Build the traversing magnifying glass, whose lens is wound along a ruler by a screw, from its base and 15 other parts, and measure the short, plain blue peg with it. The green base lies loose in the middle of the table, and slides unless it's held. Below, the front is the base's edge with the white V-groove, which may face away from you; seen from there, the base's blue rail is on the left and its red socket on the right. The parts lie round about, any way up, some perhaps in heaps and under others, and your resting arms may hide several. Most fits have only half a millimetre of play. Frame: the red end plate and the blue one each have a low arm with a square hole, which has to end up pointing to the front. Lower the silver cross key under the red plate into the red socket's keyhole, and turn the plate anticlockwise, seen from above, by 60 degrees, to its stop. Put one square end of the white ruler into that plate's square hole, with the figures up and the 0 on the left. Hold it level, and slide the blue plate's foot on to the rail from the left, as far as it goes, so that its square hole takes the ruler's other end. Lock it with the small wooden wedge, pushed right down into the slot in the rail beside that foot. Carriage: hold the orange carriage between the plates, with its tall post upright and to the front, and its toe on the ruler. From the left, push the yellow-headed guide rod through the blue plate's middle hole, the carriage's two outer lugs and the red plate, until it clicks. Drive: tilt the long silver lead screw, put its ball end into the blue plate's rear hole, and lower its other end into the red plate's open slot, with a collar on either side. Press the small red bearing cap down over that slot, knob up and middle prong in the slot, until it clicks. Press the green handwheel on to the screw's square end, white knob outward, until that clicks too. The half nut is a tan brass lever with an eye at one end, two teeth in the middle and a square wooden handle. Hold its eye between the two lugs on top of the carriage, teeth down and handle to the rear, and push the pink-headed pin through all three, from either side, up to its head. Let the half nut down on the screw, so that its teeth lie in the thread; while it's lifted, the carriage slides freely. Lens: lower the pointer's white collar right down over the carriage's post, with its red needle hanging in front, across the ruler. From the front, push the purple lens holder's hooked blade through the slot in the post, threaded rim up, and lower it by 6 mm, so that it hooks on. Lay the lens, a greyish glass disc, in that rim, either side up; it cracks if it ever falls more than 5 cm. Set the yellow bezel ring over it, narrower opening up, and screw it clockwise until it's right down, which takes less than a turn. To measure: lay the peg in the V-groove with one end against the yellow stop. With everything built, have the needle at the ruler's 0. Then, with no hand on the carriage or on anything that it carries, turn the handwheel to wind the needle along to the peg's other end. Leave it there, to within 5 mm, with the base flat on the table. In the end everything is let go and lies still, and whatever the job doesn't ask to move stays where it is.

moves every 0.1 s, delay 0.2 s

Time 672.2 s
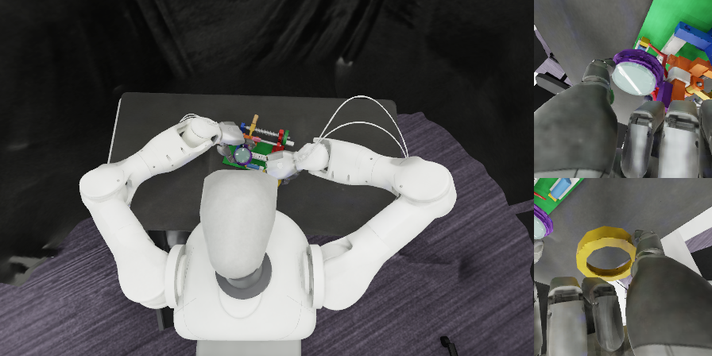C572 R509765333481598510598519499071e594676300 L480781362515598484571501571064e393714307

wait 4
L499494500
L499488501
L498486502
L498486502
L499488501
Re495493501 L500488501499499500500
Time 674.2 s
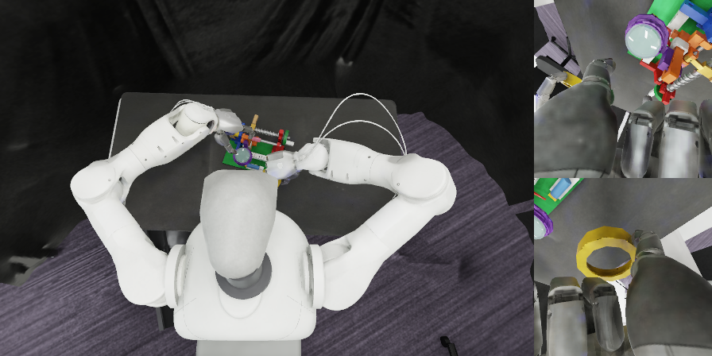C572 R509765333481598510598519499071e592673301 L481763364519596479565504576064e392708307

L500489509496491498500
L500490508497492498500
R495502504 L498496507498494498500
R491504508500500499490 L497501507498494499500
R490504509500500498490e481493513 L497503507498494500500
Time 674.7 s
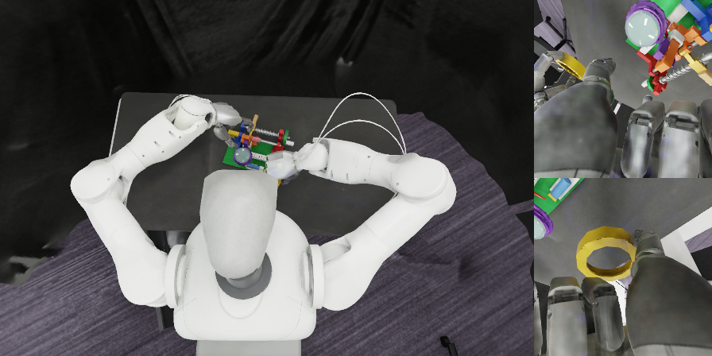C572 R508765333481598510598519499071e591673302 L481758368525594476555507583064e392708308

R490504509e480493512 L497502507498494500500
R490504509500500498490 L497502507498494499500
R490504509500500497490 L497502507498494499500
R493503506 L498502506499496500500e501496501
R493503506499499499490 L497504506499496500500e501497501
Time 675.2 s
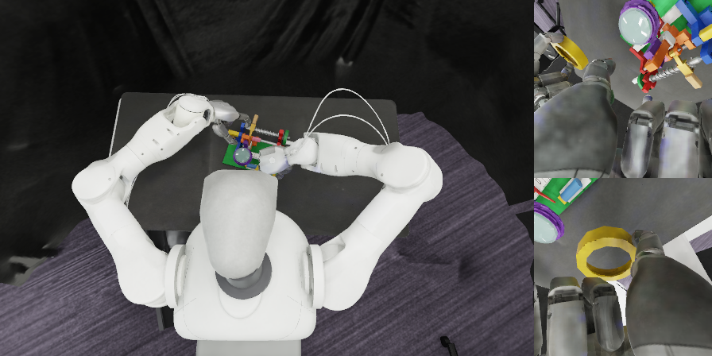C572 R503767338484598510599516498071e583671308 L479759372528593476545509589064e392710308

R491504509499499498490 L495506508499495500500
R490504509 L494507508499494500500
R490504508500500498490 L494506508499494500500
R490504508500500498490e482498508 L494507509499494500500
R491504509499499498490e481498508 L495507509499494500500
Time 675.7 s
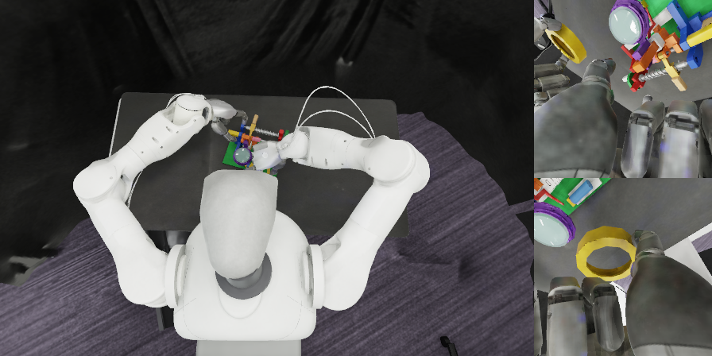C572 R499769343487599509599513499071e577672312 L477762376530592477537511592064e393710308

R493503507 L496505506500496500500
R493503505500500498490 L496507505500496500500
R492503507 L495510507500496500500
R492503508500499498490 L495511507500496500500
R492503507 L495511506499496500500
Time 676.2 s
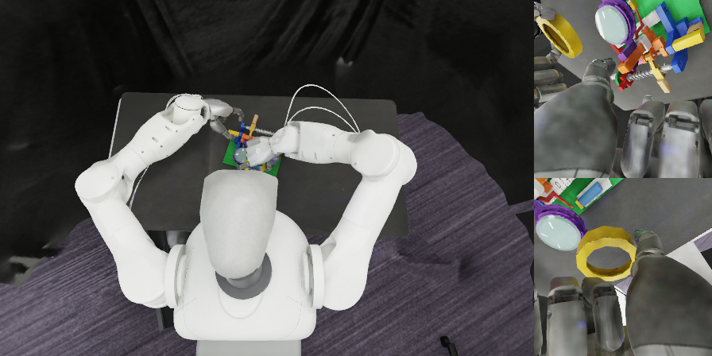C572 R494771347490599508599510499071e569672316 L475765380532592479528512595064e393711308

R492503507500500498490 L494512506499495500500
R492504507e484499505 L494512506500495500500
R492504507499500499490e483499504 L495511506500496500500
R493503507500499498490 L495510506500496500500
R494502506 L496509505500497501500
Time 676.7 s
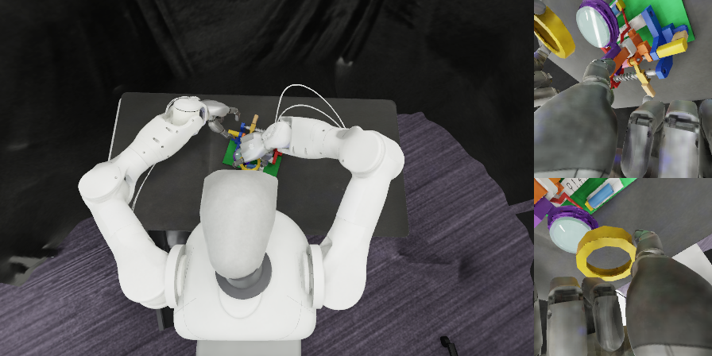C572 R490772351493599508600507500071e563673319 L472771384534592481520513597064e394714308

R494502505 L496509504500497501500
R495503505499500499490 L497509504
R495502505 L497508504500498500500
R495502504 L497507503
R496502503500500499490 L497506502500498500500
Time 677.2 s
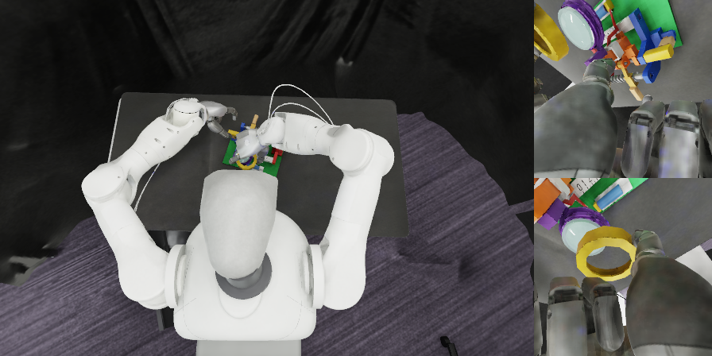C572 R487773354495600507600505500071e558675321 L470776386534592482515513598064e395716308

R497501503e489497501 L498506502
R497501503500500499490e488496501 L498505502500498500500
R497501503 L499505502
R497501503 L499504502
R498501503500499499490 L499503502500499500500
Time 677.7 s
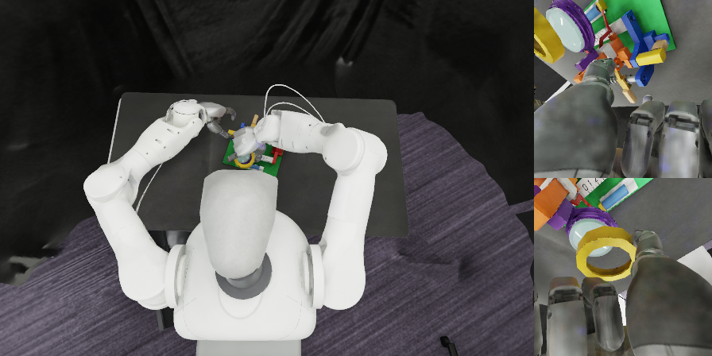C572 R485774356496600506600504500071e554675322 L468779388535592483512513598064e395717308

R498501502 L498503502
R498501502 L499503501500499500500
R498501502 L499503501
R498500502 L499503501500499500500
R498500502 L499503501
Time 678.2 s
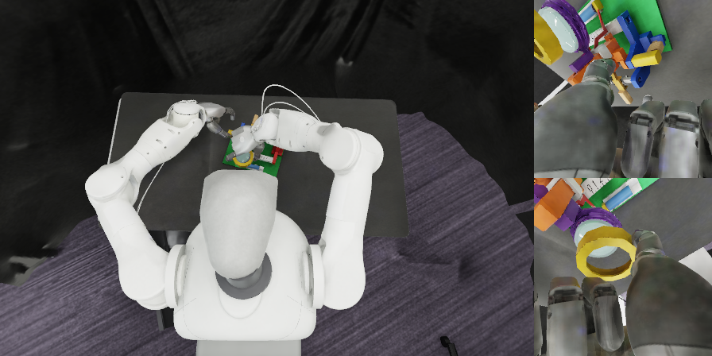C572 R484775357497600506600503501071e552676322 L468781389535592484511513599064e396718308

R499501502500500499490 L499503501500499500500
R499501501 L499503502
R498501501 L499503502500499500500
R498501502 L499503501
R498500502 L499503501500499500500
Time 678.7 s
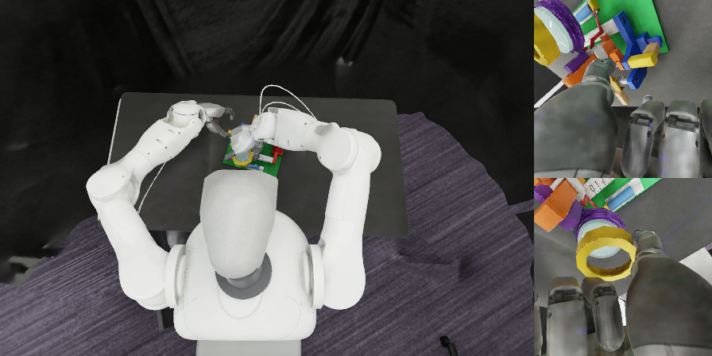C572 R483775358497600506600502501071e551677323 L467782390535592484509513599064e396718309

R498500502 L499503501
L499502501
hold
hold
hold
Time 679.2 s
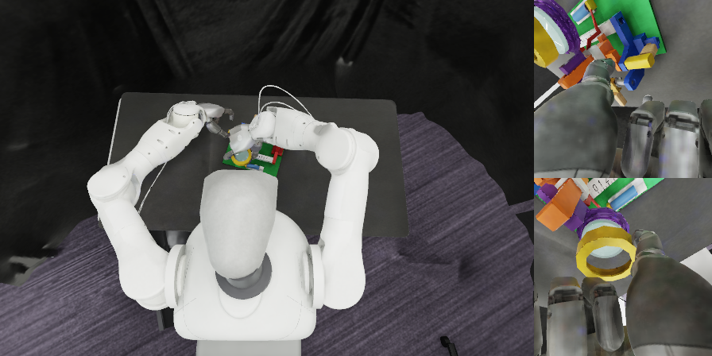C572 R482775359497600506600502501071e550677323 L467783390535592485508513599065e396719309

hold
R501501501500500499490
R501502502
R500503502499500499490
R500503501
R500503501500500498490
R501503502
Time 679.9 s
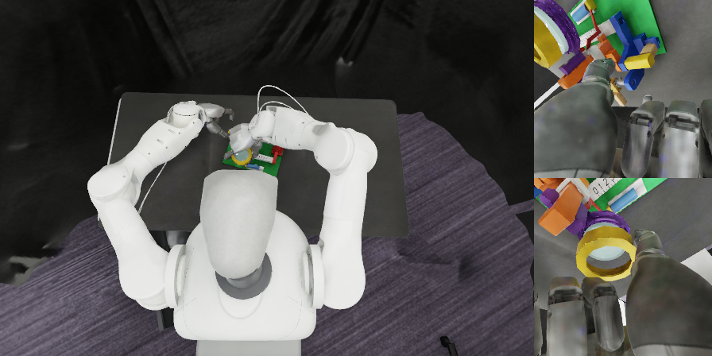C572 R483776360499600505600501501071e550678323 L467783390535592485508513599065e397719309

R501502501
R500501501
hold
hold
hold
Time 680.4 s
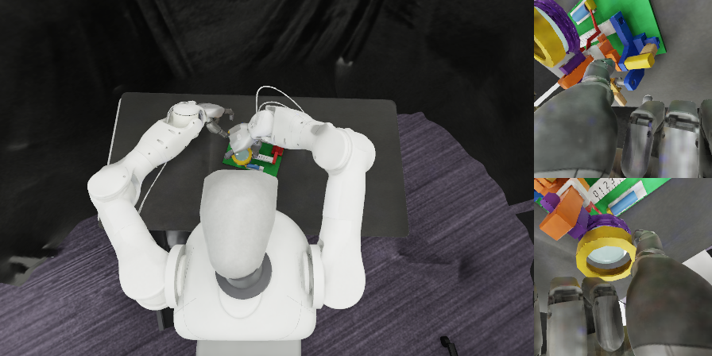C572 R483777360500600506600500501071e549679324 L467783390535592485508513599065e397719309

R500501501499499500490
R500502502
R500502501
R500503501
R500503501
R501503501
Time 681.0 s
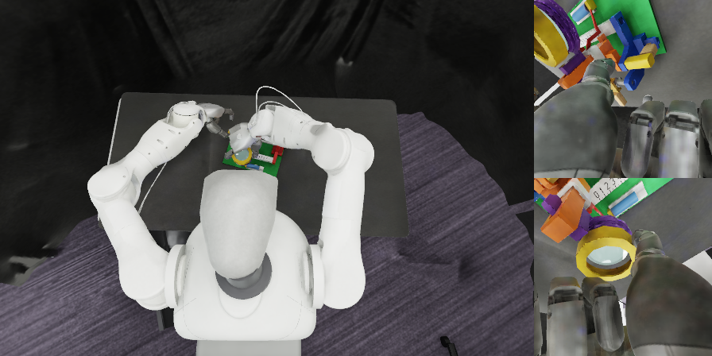C572 R483778361500600505600500502071e548680324 L467783390535592485508513599065e397719309

R501503501
R500503501
hold
R501502500
R501503500
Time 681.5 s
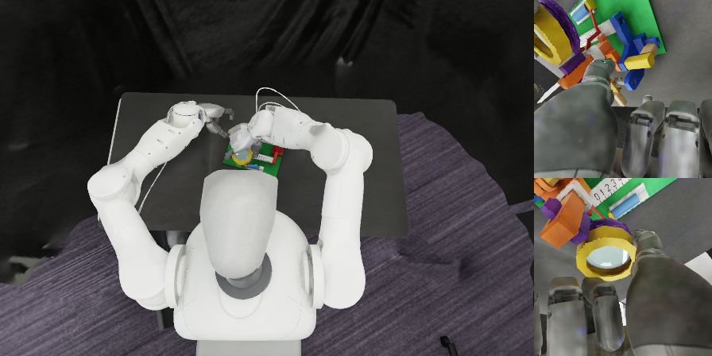C572 R483779361500600505600500502071e548681324 L467783390535592485508513599065e397719309

R500502500
hold
hold
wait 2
R501501501499500500517
R501501501499500500517
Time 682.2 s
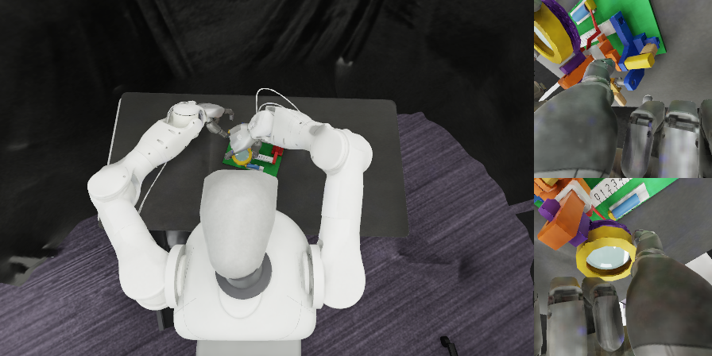C572 R483780361500600505600500502071e548681324 L467783390535592485508513599065e397719309

R500500500500500500516
hold
hold
hold
hold
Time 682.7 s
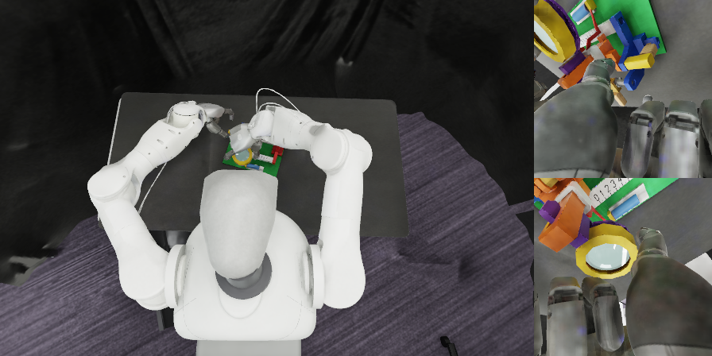C572 R483780361500600504600500502083e548681324 L467783390535592485508513599065e397719309

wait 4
R500501501501498500500
R499502502503496500500
R499502502503495500500
R500502503503494500500
R500502503503495500500
R499502502503496500500
R499502503506492500500
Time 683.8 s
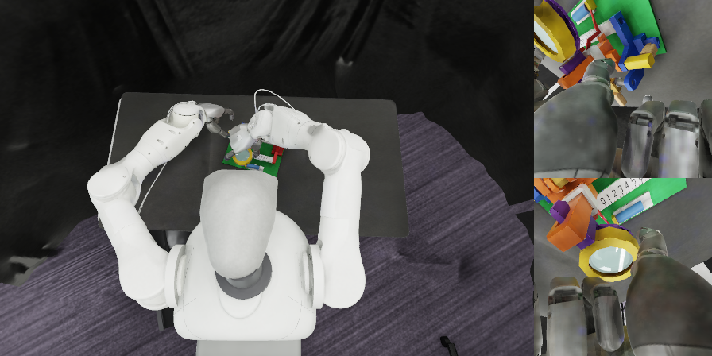C572 R483781362500600509600500509083e546682325 L467783390535592485508513599065e397719309

R499501503508487501500
R499500502509486502500
R499499501509486502500
R499499500508486502500
R498499500508486503500
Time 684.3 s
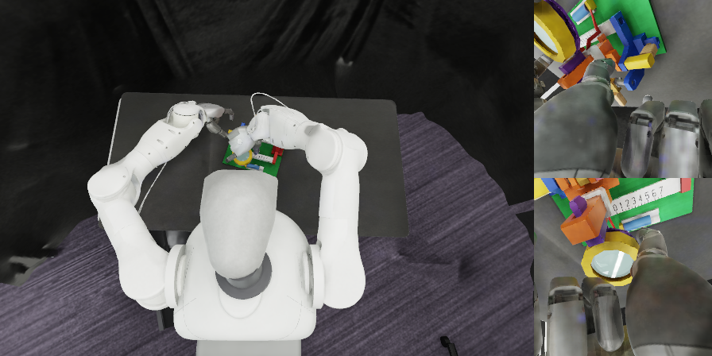C572 R483781364495598521596499528083e545681324 L467783390535592485508513599065e397719309

R498499500508486504500
R499499500508486504500
R500499500505493502500
Re505502500
Re504503501
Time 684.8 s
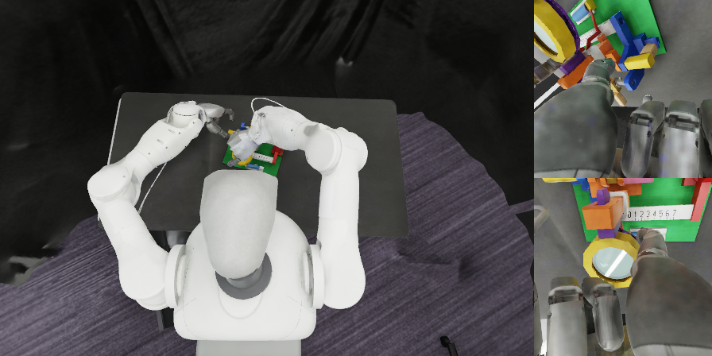C572 R482781364484593532586498550083e544680324 L467783390535592485508513599065e397719309

hold
R500500500500499500481
R500500500500499500481
R500500500500500500493
hold
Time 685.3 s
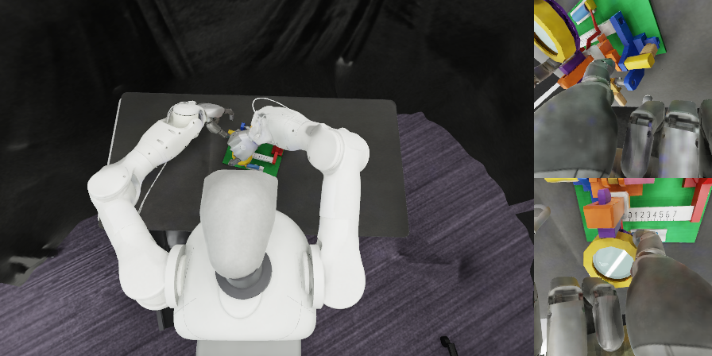C572 R482781364483593533586498551073e546680324 L467783390535592485508513599065e397719309

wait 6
R501500500500506500500
R501500500500512500500
R501500500500513500500
R502500500500513501500
R502500500500514501500
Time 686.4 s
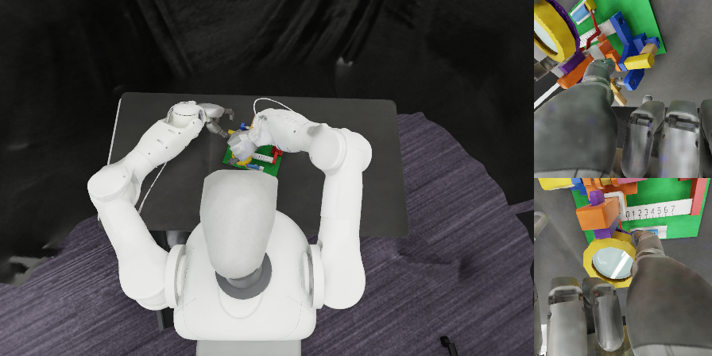C572 R482781364487593535591498541071e547679324 L467783390535592485508513599065e397719309

R501500500500514501500
R501500499500513501500
R501500499500514500500e510500499
R501501499501514500500e510501500
R502501499500513501500
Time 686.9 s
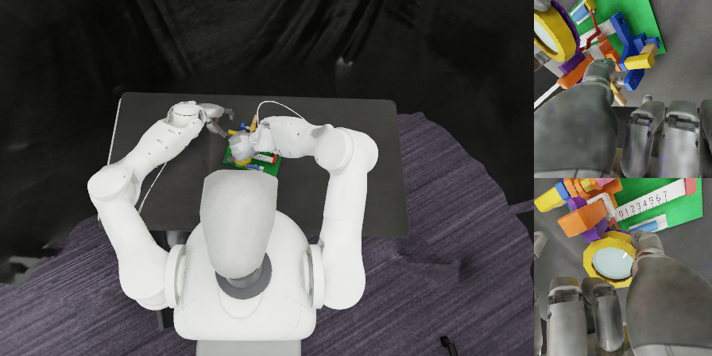C572 R483781363495593537599499516071e550676323 L467783390535592485508513599065e397719309

R501500499500513501500
R501500499500514501500
R501500499500514501500
R501501499500514500500
R501501499500513500500
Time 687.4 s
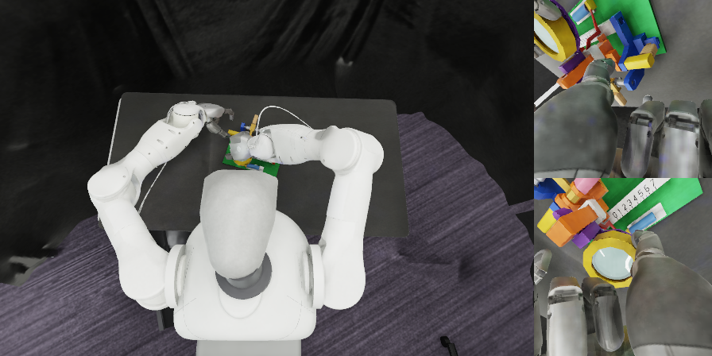C572 R483781363504592538599500490071e553676322 L467783390535592485508513599065e397719309

R501500498500513501500
R501500498500514501500
R501501499500514500500
R501501498500513500500
R500500498500513501500
